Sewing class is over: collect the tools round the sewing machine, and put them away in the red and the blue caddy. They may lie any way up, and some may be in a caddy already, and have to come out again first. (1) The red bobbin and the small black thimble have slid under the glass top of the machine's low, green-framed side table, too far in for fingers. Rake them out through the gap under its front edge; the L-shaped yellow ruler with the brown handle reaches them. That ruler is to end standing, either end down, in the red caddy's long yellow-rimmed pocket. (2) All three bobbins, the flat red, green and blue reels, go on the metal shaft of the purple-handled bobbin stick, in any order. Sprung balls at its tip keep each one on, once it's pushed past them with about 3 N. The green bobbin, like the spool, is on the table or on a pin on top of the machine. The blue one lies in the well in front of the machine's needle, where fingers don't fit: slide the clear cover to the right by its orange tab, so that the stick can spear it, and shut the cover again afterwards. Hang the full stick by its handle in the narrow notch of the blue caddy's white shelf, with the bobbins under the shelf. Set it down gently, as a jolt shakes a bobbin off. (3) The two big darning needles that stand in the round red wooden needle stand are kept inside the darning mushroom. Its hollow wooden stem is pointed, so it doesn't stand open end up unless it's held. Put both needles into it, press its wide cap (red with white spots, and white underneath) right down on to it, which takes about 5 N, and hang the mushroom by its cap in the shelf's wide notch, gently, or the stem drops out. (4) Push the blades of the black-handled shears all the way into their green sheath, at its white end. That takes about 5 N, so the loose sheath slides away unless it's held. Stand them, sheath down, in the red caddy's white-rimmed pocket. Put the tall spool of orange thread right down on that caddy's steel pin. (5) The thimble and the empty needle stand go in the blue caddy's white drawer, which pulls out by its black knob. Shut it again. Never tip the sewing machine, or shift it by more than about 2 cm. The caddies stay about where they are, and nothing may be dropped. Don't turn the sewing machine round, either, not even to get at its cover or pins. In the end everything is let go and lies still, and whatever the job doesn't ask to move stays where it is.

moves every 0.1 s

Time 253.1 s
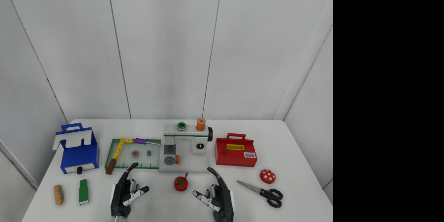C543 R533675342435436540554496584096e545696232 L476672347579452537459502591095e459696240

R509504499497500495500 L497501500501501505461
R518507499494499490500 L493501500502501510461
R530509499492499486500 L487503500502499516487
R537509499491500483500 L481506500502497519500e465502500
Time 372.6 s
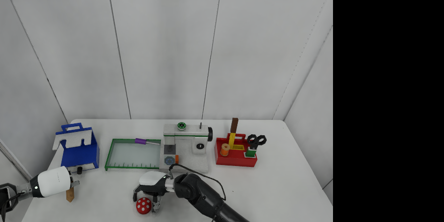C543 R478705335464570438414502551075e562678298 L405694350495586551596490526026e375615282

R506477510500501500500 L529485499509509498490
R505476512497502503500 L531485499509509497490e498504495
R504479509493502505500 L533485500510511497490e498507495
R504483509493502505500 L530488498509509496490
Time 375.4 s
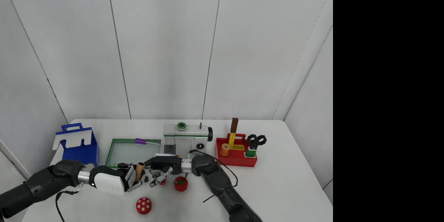C543 R480676346438471427423507563051e561672305 L476662347563526573576493436026e386636295

R502495503497501503500 L509499499502503499490
R501493504495502504500 L506498500
R501491504493502505500 L503498501
R501491504492502505500 L502499501
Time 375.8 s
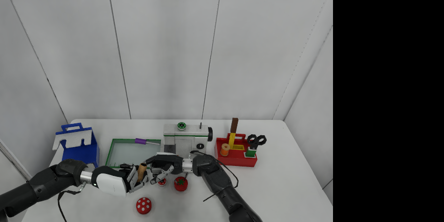C543 R481674348438463431424508564051e561672305 L478662347565525572575494435026e387637296

R500494502495501504500e503498501 Le501506499
R501497501e505498502 Le501506498
R501502501
R502500503 L500502499
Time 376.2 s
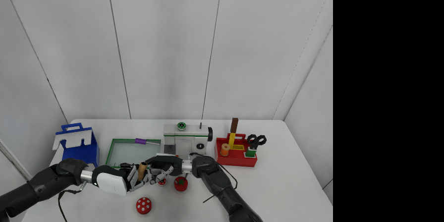C543 R481674347439458432423509563051e561672305 L478661347565524572575494434026e387638296

R501498502
R501497502
R501498501
hold
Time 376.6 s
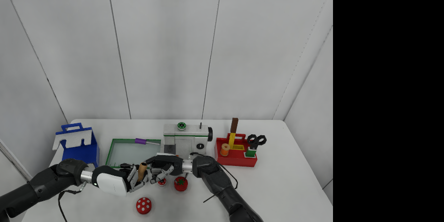C543 R481673348439458433424509564051e561672305 L478662347565524572575494434026e387638296

hold
hold
hold
R495497496
R491495493500501500500
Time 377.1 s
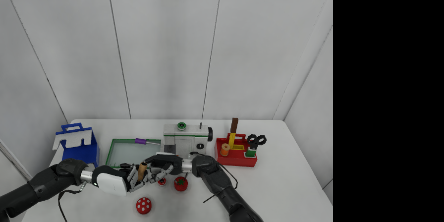C543 R480672348438459433424508565051e561672305 L478662347565524572575494434026e387638296

R490496491
R494500493
R495501493
R494500494
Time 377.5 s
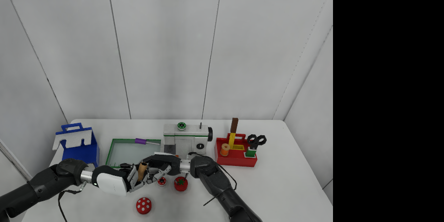C543 R478670346438459433425507565051e562673304 L478662347565524572575494434026e387638296

R494499493e506500499
R493500493e506499500
R494502491
R496501495500501499500
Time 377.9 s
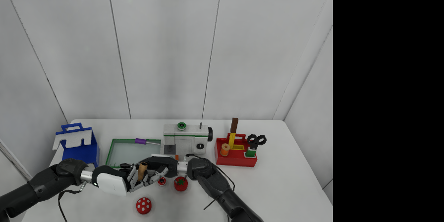C543 R475669344438459433425507565051e562673304 L478662347565524572575494434026e387638296

R498500497500500499460
R500501498499500499460
R500502499499500499480
R500502500499500500481
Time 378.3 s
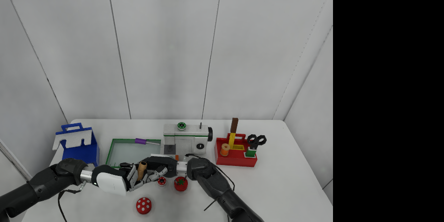C543 R475669343438459433425507565025e563673304 L478662348565524572575494435026e387638296

R500502500499500500481
R500502499499500500481
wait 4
L500499500500500500529
L500499500500500500529
L500499500500500500517
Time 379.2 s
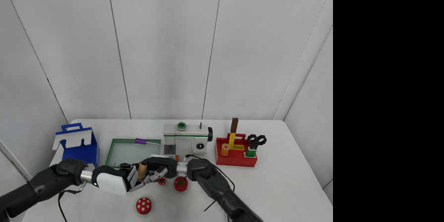C543 R475669343438458434425508565025e563673303 L478662347565524572575494434040e387638296

L499500501500499500506
L499500501500500500505
hold
hold
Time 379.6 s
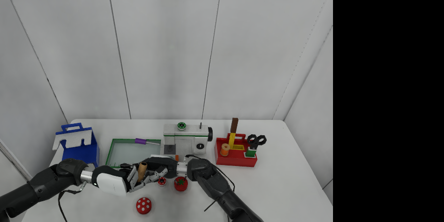C543 R475669343438458434425508565025e563673303 L478661347565524572575494434041e387638296

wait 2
L495499496
L491498493500499500500
L491498491
L493499494
L494498495
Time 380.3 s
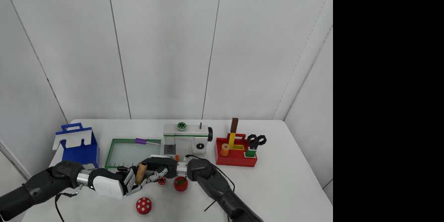C543 R475669343438458434425508565025e563673303 L476661344566525571575494434041e385637293

L495497495
L494497494
L494497494e495502491
L494497494e495503491
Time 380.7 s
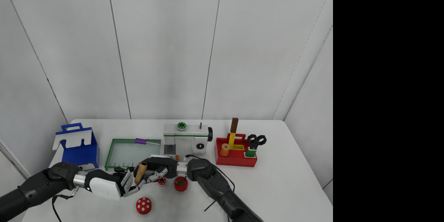C543 R475669343438458434425508565025e563673303 L474660342565524572575493434041e383637291

L495499495
L497502496
L498501498
hold
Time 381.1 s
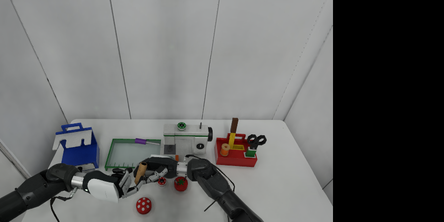C543 R475669343438458434425508565025e564673303 L473660341565524572575493434041e383637290

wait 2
R508500501504500496490
R517500501507500492490
R527502502510501488490 L506505502495498501484
R531503502512501486490 L513511503490495502484
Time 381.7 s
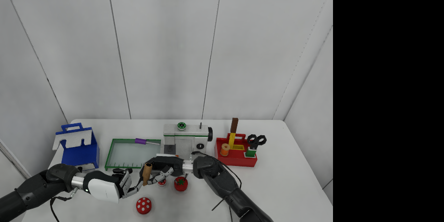C543 R482671343434472431426511566025e571671304 L473661342562528573577492437037e383637290

R533504501513500486490e540477506 L519514504486493502495
R533504500513500486490e540474505 L523516502484493502500
R534507500513499484490 L526516502484492502500
R533507499513499485490 L526516502484492502500
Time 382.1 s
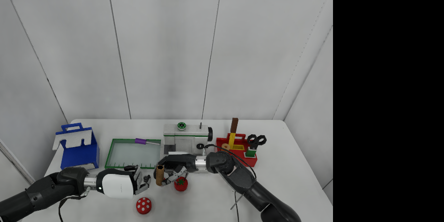C543 R495673343431498428428513568025e585662305 L480668345551546573585482451033e386639293

R532508499513500485490 L527516501483493502500
R532509499512500485490 L526517502483493502500
R533510499512500486490e531474497 L527516502484493502500
R533511499513500486490e530473496 L527516502484493502500
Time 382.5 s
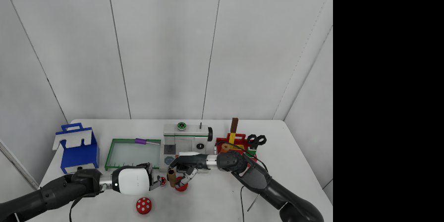C543 R507678343432523430431515571025e595655304 L488675347540564566591475468033e391643298

R535515499511499487490 L525514501486494502500e518500519
R534516498508499491490 L523513502487494502500e517497519
R531516498506499493490 L519509504490495502500
R531517497503500496490 L518507505491495501500
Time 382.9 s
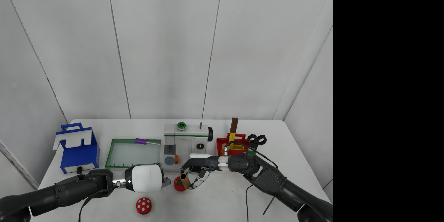C543 R519682343437539433432514572025e604650300 L495680348533576556594472481033e396643303

R532520496 L518509503490495501500
R531521498 L517511503490496502500e516499514
R524517500 L513507501494497501500e512495512
R519513499 L513506504494496501500
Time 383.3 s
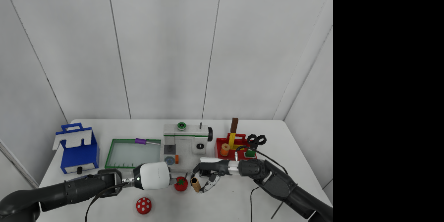C543 R529688343437540433432514572025e608651295 L499683349529583549596472491033e401644307

R517512499e506498495 L513506505492496501500
R516512499 L513507504493496501500
R514511499 L512506503495497501500
R510507500499500499490 L510505502495497501500
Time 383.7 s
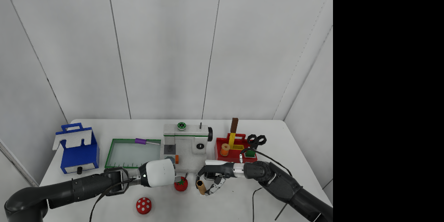C543 R534692343438540433432515572025e610651294 L503686350525587542596473499033e405645309

R506504499 L508504502495497501500
R503502500 L508504502496498500500
L508504503496498500500
L508505503495497501500e510497507
